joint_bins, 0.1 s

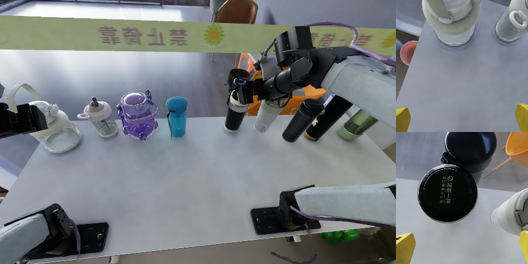R joints 10 70 66 -47 3 0, 327 -261 219, 63 6 -77, 14 -99 4, 94. L joints 20 52 68 -76 0 0, 185 378 236, 46 17 -87, 35 -94 0, 93. Camera -95 -5 542, 64 -10 -76, -10 -99 5

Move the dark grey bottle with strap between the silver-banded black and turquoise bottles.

130 132 130 131 132 131 253 128 128 128 128 128 128 253
